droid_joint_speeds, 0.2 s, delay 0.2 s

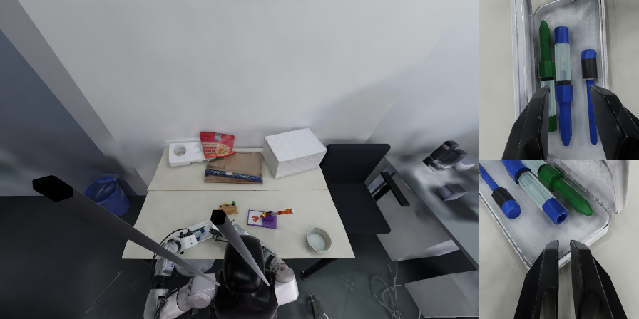R joints -56 2 45 31 19 27 24, 278 171 26, 21 84 -50, 97 -25 -1, 6. L joints 18 57 29 -23 1 8 -57, 225 265 73, 57 -30 -77, -81 -35 -46, 27. Camera -77 16 1019, 66 0 -75, 1 -100 0

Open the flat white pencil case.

[-0.01, 0.01, 0.00, -0.02, 0.00, 0.04, -0.01, 0.94, -0.33, 0.24, -0.10, 0.25, -0.12, 0.16, -0.19, 0.69]
